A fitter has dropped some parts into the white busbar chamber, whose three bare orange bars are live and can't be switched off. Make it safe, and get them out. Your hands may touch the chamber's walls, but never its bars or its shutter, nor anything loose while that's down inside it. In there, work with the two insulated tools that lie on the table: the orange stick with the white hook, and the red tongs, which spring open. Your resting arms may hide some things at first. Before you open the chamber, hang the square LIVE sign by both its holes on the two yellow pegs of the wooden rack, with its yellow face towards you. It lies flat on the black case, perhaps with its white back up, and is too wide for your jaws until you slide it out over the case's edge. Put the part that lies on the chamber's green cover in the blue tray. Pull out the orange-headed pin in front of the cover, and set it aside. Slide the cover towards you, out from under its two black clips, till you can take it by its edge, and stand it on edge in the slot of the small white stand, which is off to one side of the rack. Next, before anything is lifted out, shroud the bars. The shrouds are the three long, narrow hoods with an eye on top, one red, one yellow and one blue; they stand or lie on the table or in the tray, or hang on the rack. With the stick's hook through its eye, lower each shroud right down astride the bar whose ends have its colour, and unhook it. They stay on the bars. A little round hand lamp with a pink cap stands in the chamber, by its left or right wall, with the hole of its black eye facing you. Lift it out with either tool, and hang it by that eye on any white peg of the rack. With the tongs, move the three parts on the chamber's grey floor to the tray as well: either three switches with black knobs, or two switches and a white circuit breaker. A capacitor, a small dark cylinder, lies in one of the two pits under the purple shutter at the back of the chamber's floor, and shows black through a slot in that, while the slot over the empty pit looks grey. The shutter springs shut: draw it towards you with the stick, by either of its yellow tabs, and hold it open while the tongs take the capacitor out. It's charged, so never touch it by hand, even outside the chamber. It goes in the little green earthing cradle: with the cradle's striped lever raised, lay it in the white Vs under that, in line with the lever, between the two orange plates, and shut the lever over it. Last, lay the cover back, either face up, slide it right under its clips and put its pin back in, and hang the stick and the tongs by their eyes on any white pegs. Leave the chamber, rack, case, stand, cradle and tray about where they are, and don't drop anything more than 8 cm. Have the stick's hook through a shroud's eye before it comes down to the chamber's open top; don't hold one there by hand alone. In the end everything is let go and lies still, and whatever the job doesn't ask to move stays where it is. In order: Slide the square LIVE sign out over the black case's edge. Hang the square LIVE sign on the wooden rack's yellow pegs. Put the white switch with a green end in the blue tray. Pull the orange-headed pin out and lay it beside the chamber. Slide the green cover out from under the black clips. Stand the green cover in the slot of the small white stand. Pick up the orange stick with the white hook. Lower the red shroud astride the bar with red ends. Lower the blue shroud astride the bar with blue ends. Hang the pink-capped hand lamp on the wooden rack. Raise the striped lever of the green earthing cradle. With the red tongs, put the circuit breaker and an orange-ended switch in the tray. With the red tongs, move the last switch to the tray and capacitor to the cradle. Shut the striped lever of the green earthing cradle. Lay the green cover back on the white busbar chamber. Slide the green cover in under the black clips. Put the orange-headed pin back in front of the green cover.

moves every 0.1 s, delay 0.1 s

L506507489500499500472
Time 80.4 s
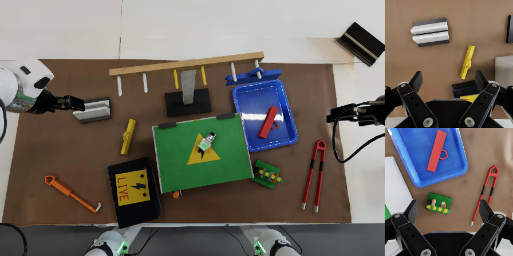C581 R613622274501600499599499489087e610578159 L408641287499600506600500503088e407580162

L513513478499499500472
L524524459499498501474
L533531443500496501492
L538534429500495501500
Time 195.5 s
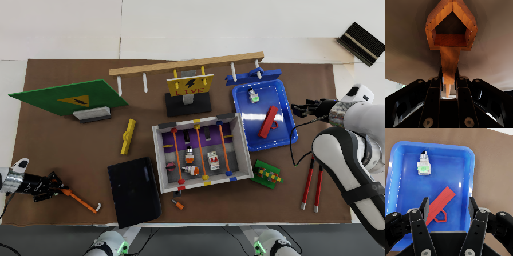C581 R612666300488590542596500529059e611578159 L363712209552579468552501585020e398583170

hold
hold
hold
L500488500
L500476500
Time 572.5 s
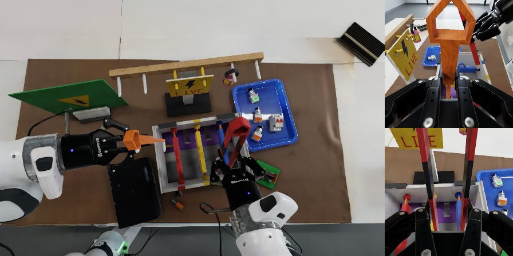C581 R531628254490567574599501513047e590586102 L478612260588542519520504402020e342615164

R490528504
R490523505
R489518505
R489516505
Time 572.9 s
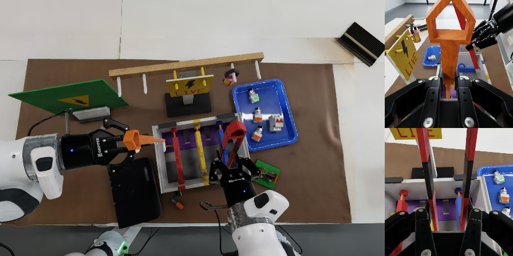C581 R531635253490567574599501513047e590587102 L478612260588542519520504402020e342615164

R489512500
R489509494
R490506488
R490504483
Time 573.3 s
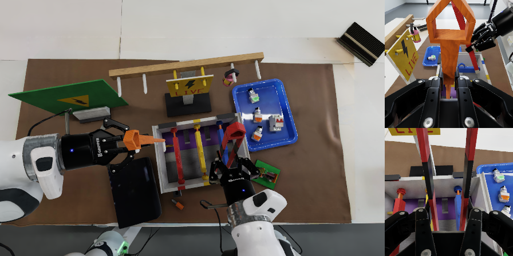C581 R531637253490567574599501512047e590587101 L478612260588542519520504402020e342615164

R491502479
R495500476
R498498475
R499497474
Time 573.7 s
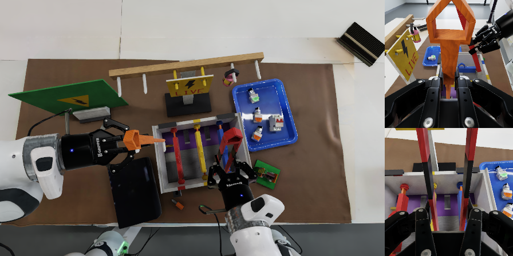C581 R530638248489567573599501514047e592588099 L478612260588542519520504402020e342615164

R500497474
R499497474
R499497474
R499498474
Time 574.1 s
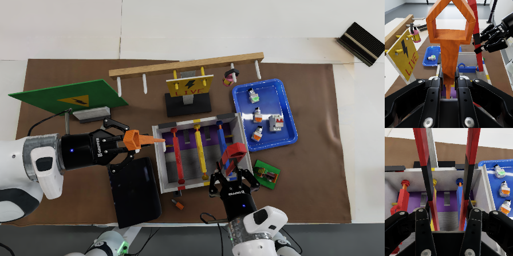C581 R531637244489567574599501514047e594590094 L478612260588542519520504402020e342615164

R499498474
R499498474
R499498474
R499497474
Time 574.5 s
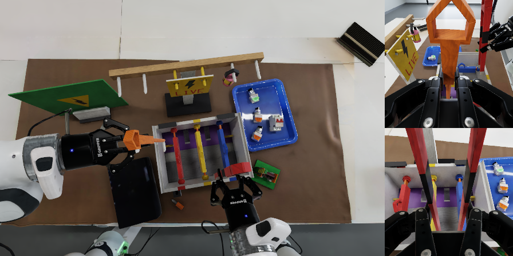C581 R532636238489567574599501514047e597593089 L478612260588542519520504402020e342615164

R499498475
R499498477
R498499482
R498500486
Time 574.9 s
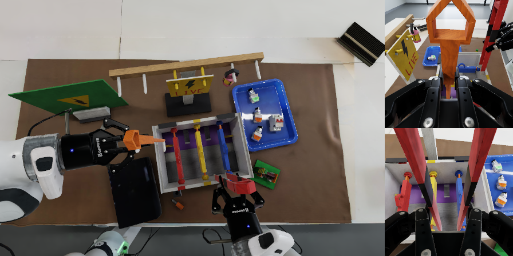C581 R533635234489566574599501514047e599596085 L478612260588542519520504402020e342615164

R497500490
R496501492
R495501492
R495501492
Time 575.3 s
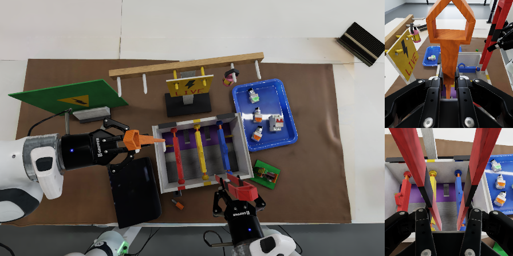C581 R533635233490566574599500514047e600597084 L478612260588542519520504402020e342615164

R495501493
R497500495
R499500498
hold
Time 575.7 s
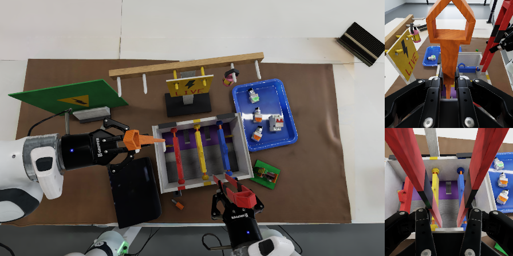C581 R532635231488567573599501515047e602596084 L478612260588542519520504402020e342615164

hold
hold
R500496507 L497500503500494499490
R499492513 L495500506500488499490
R498481518 L491501511500478499490
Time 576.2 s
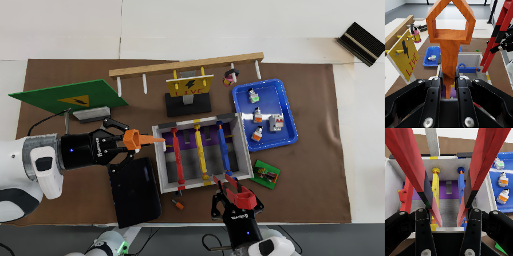C581 R532635231488567573599502515047e602596084 L478611261589542521521504402020e342614163

R496472522 L487505512500471500490
R495460524 L484508512500466501490
R494454525 L482512512500463502490
R497455535501498497500 L482515514500462503490
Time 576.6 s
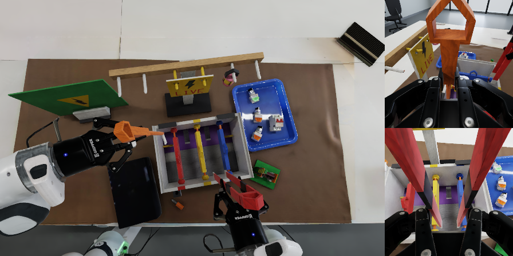C581 R533626233488566575599503512047e600596085 L474608265581536545548502412020e349603151

R501458547502498498500 L482517516499462503490
R508474565504497498500 L482519518499463503490
R514488579505497498500 L482519520499463502490
R516497585505497498500 L483517519499467501490
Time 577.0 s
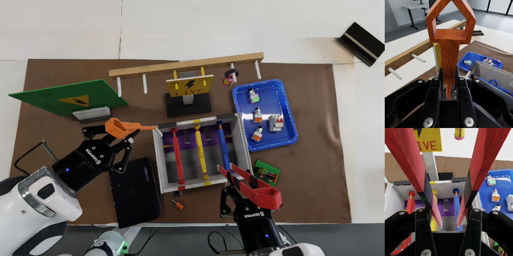C581 R536614244489561579599502512047e597593090 L470607269560536571576503435020e369586133

R509503567502497499500 L485519517499473500490
R507503563501496499500 L483515515499476499490
R500500545501496499500 L484513512499480498490
R503498551502496499500 L482507510499479497490
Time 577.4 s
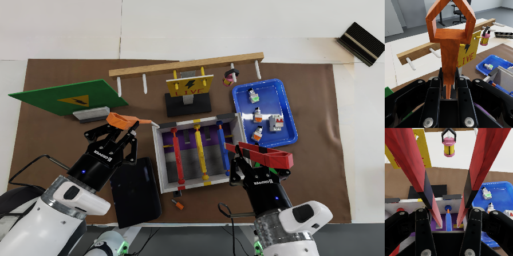C581 R541616259489559580599502512047e593587100 L468611273540537584590505456020e395578123

R502498541501497499500 L483507508499482496490
R507499552502497499500 L482505509500479496490
R504500544501497498500 L483504507500482497490
R507501554502496499500 L480503508501476497490
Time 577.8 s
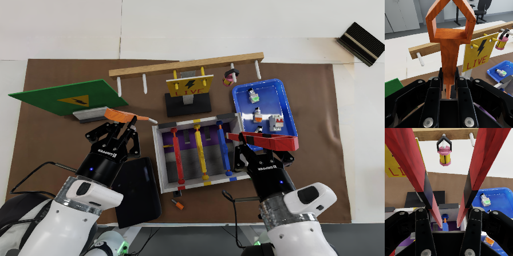C581 R543615265489557581599502512047e593584106 L466612276527537589595503469020e411579118

R510503563502496499500 L476502508501471497490
R513507572503496499500 L472510509501465498490
R515513578503496499500 L468519509501462499490
R512526576503496500500 L470545505501468500490
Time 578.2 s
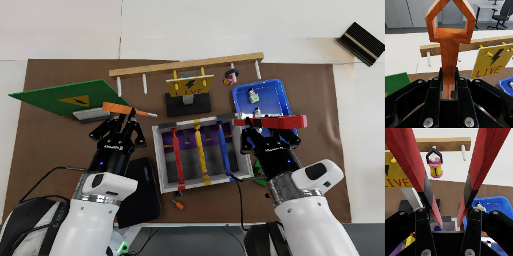C581 R549615279490555583599501512047e592580118 L464613281504537593600498496020e434585115

R509535571502496501500 L470566502502475501490
R505547559502496502500 L472575500500483501490
R502553549501497503500 L471576500498489501490
R499558536501497503500 L472551503495492500490
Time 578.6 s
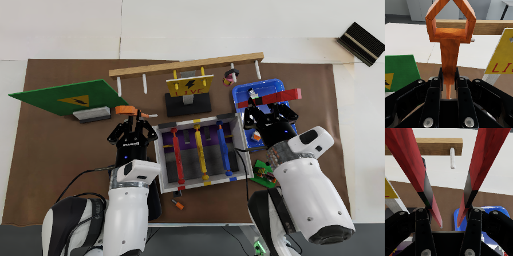C581 R554625293490553584599498513047e590578132 L463631282489539592599499512020e452594115

R497559526501497504500 L475529506492494499490
R497559519501498504500 L479511509491495498490
R498558515501498504500 L485507511490497497490
R498547513498498504500 L488506511491498497490
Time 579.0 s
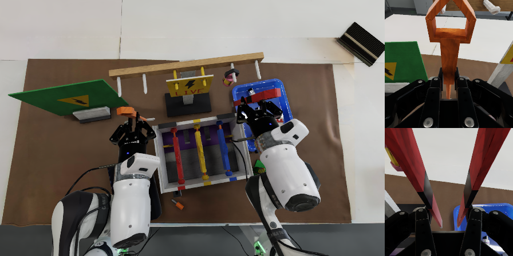C581 R554645299490554583599497514047e586579144 L459639283485544589599500517020e454594118

R498535512494499503500 L490507511491499498490
R496513512492499503500 L490509507493500499490
R492496512491498504500 L490508504495500500490
R488483513493497505500 L490508502496499501490
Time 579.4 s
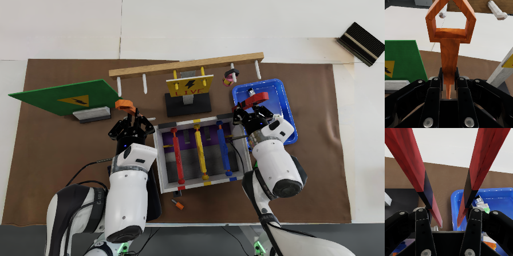C581 R556663300494563577599495512047e583581152 L459639286486549586599498517020e450590122

R487477513494496506500 L489507500497499501490
R489476513496496507500 L490506500
R490476513497495507500 L489506500
R491476512499495506500e537494513 L490506500
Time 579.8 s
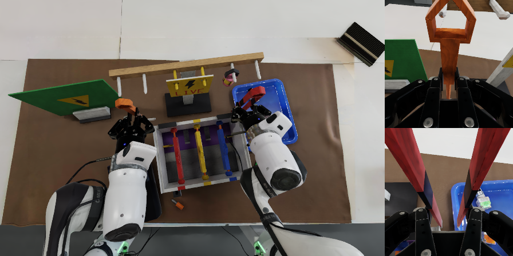C581 R555664300495569573599496511047e586580154 L458640286486550585599498517020e449590122

R491475512501495506500 L493505500
R492474511502495506500 L495504499
R491474510502496507500 L497503499
R493477509502497506500 L499502499
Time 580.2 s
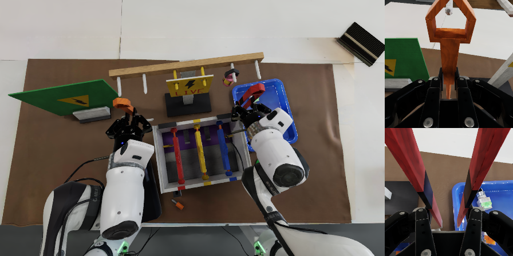C581 R555662302493570572599496513047e590580155 L456641287485552584598499518020e448589123

R495484505501498505500
R498492502500499504500
hold
R500502498
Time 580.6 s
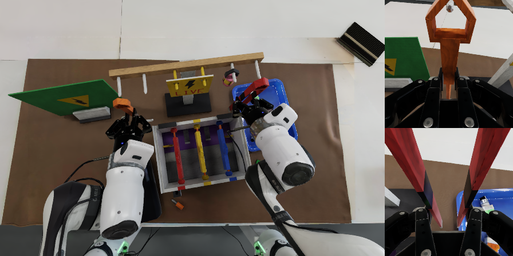C581 R553657304488568572599501515047e595579157 L456641286485552584598500518020e448589123

R500503499
R500504499
R500504499
R501503500
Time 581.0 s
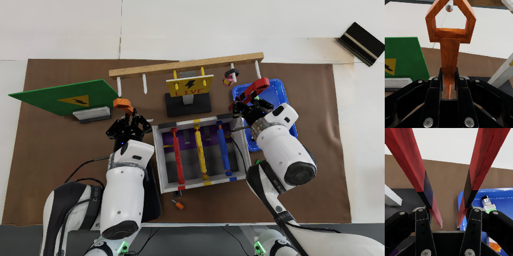C581 R553657303487568572599502516047e596579157 L456641286485552584598500518020e448589123

R502503500
R503502500
R502502500
R502501501
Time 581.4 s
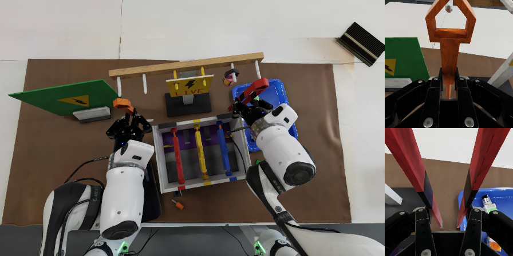C581 R553658303487569572599502516047e596579157 L457641286486552584598499517020e448589123

R502500501
R501499502
R501499502
R501499502
R501499502
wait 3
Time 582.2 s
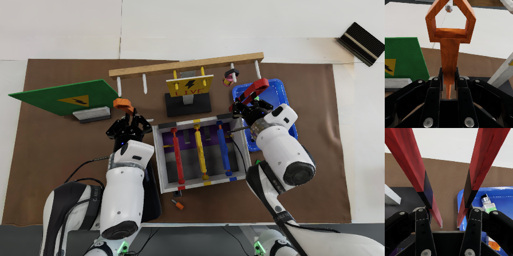C581 R553658303488569572599501516047e596579157 L457641286486552584599499517020e448589123

hold
hold
hold
hold
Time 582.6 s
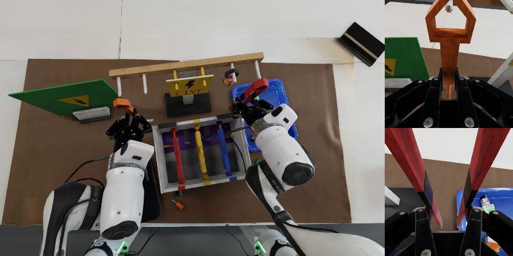C581 R553658303488568572599500516047e595579157 L457641286486552584598499517020e448589123

hold
hold
R499500499499502500500
R499500498499504500500
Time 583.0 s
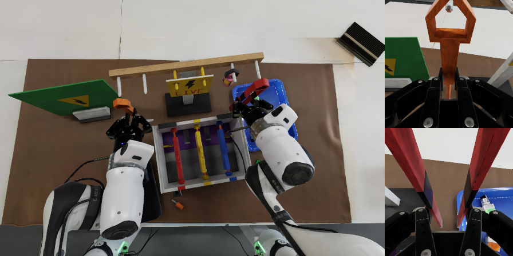C581 R553658303488568572599501515047e595579157 L457641286486552584598499517020e448589123

R500500497498505500500
R500500497498505499500
R500500497498504499500
R501500497498504499500
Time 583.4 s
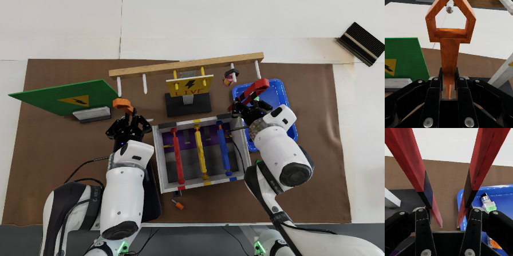C581 R553658303490568572599502511047e593579156 L456641286485551584598499518020e448589123

R502501497498503499500
R502501498498502499500
R502501498
R502501498
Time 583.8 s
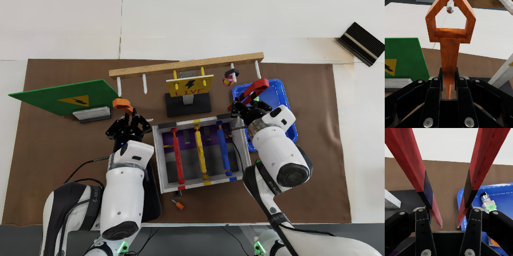C581 R553658303491569572600503509047e592579155 L456641286485551584598499518020e448589123

R502502498
R501501498
hold
hold
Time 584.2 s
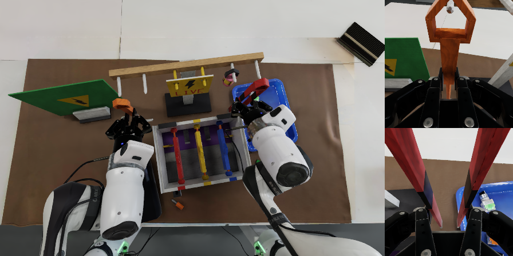C581 R553658302493569572600502509047e592579155 L456641286485551584598499518020e448589123

R500501501
R500501503
R500501504
R500501506
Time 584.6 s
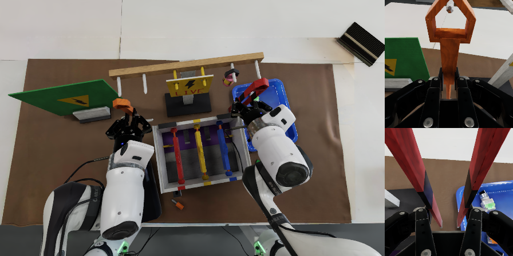C581 R553658302493570571600502508047e592579155 L456641286485551584598499518020e448589123

R501501506
R501500507
R501500508
R501499508
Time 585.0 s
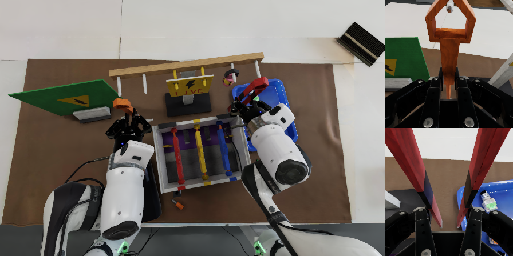C581 R553658303492570571600504507047e591580156 L456641286485551584598499518020e448589123

R501498509
R501497509501498497500
R501497510501498498500
R500496510501498498500
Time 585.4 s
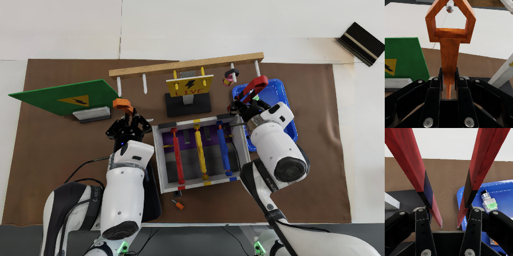C581 R553659304493571570600503506047e591580157 L456641286485551584598499518020e448589123

R500495510501498498500
R500494511502498498500
R500494511502498498500
R500493511502497498500
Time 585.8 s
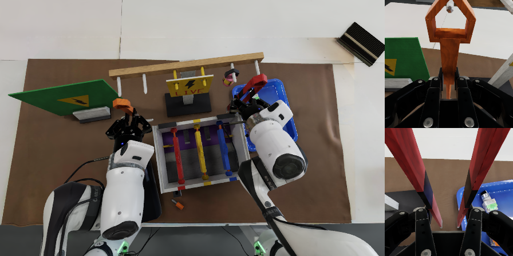C581 R553660306494571570600503506047e589581158 L456641286485551584598499518020e448589123

R499493511502497498500
R499492512502497498500
R499491512502497499500
R499491512502497499500
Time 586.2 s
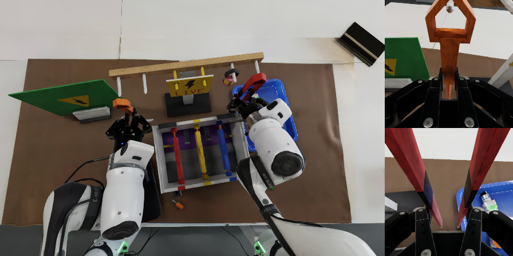C581 R553661307494571570600503506047e588581159 L456641286485551584598499518020e448589123

R499490513502497499500
R498489515502497499500
R498488516502497499500
R498488517503498499500
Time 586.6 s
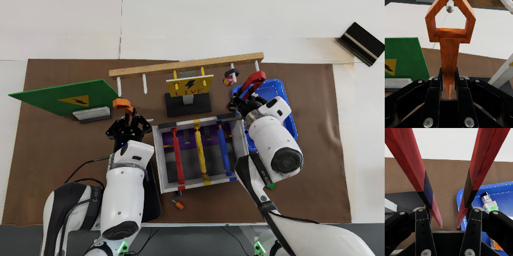C581 R552661308494572569600503506047e587582160 L456641286485551584598499518020e448589123

R498487517503498498500
R497487517503497498500
R497486515503497499500
R497485513503497499500
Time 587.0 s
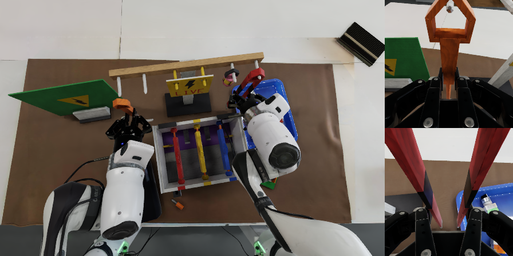C581 R552662311495572569600502505047e585583162 L456641286485551584598499518020e448589123

R498484510503497499500
R498483509503497500500
R498483508503497500500
R498483508503497500500
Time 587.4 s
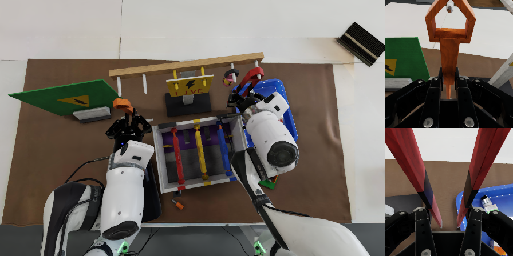C581 R552662312495572570600502505047e584584163 L456641286485551584598499518020e448589123

R498485507502497500500
R499490504502497500500
R499495501
R500498499
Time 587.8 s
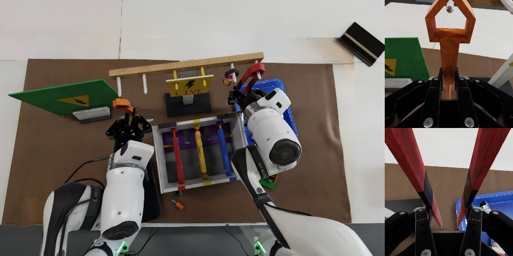C581 R552659314494570571600500508047e584584163 L456641286485551584598499518020e448589123

R499498498
R499498497
R499498497
R499499497
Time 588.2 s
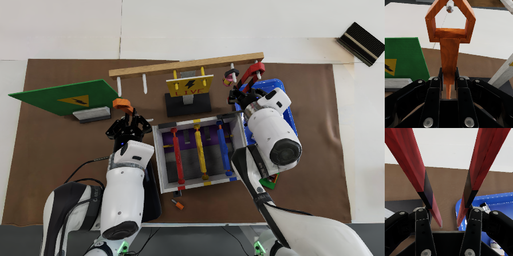C581 R552658314494570571600500508047e584584163 L456641286485551584598499518020e448589123

R500500497
R500500496
R500500496
R500501496
R500502497
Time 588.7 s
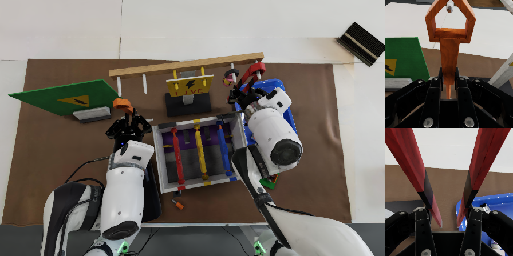C581 R552658314494570572600501508047e585584163 L456641286485551584598499518020e448589123

R499502497
R499501498
hold
hold
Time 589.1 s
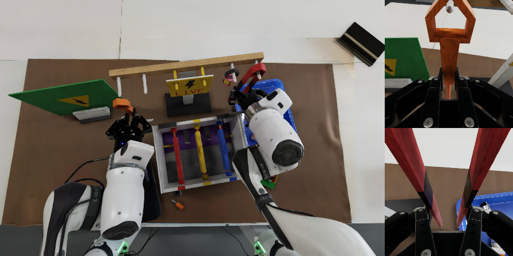C581 R552658314493570571600501509047e586583163 L456641286485551584598499518020e448589123

hold
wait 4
R501501501
R501503501
R501503501500501500524
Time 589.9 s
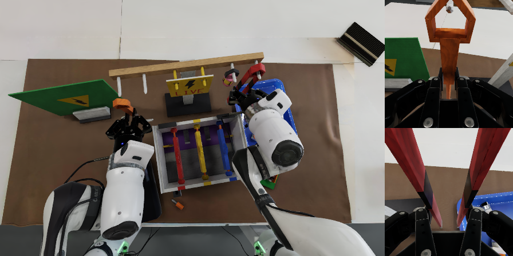C581 R552658313493570571600501509047e586583163 L456641286485551584598499518020e448589123

R501502501500501500524
R500502501500501500524
R500501501500501500512
hold
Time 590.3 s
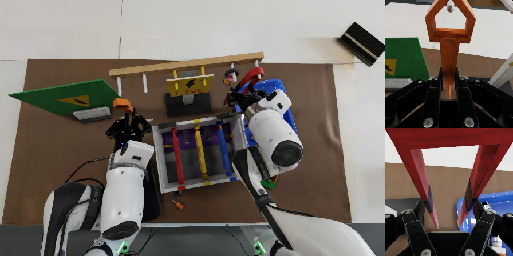C581 R552659313493570571600501509071e586583163 L456641286485551584598499518020e448589123

hold
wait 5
R501501501
R501501501
R501502501
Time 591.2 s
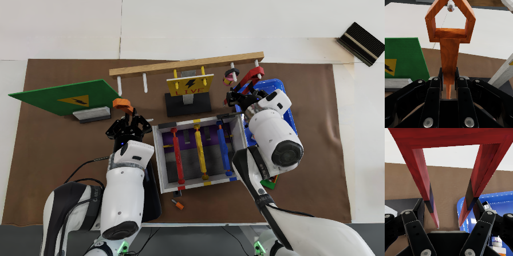C581 R552659313493570571600502508071e585583163 L456641286485551584598499518020e448589123

R500502501
R500502501
hold
hold
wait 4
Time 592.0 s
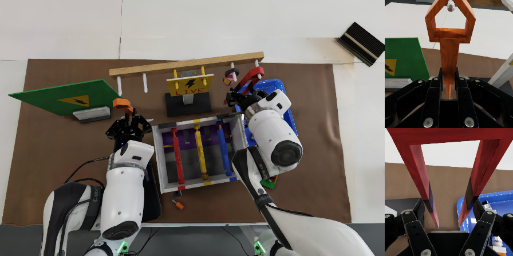C581 R552659313493570571600502508071e585583163 L456641286485551584598499518020e448589123

R500499502
R500498502
R500498502
R500498502
R500498502
R500498502
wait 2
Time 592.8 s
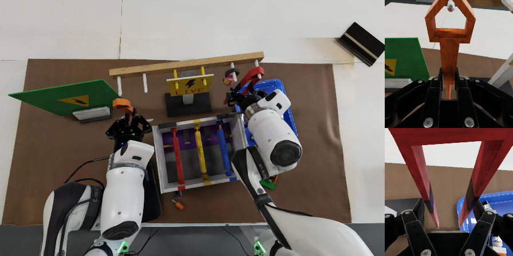C581 R552659313493570571600501508071e585583163 L456641286485551584598499518020e448589123

hold
hold
hold
hold
hold
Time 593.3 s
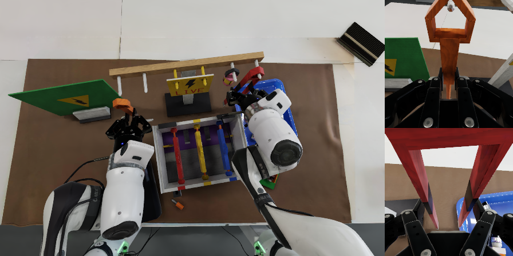C581 R552659314494570571600501508071e585583163 L456641286485551584598499518020e448589123

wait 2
R500494493 L500501502
R501488487 L500502504500499499490
R501481479 L500502504
R501478472 L500502503
R500480467498498502500
R502494463496497503500
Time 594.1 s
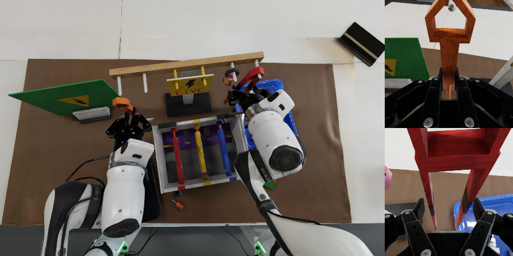C581 R552649312498566575600497505071e586582158 L456642287484551584598499519020e449589124

R503510460494496504500
R503523462492496505500
R502532461492496504500e510494479
R501534461492496502500
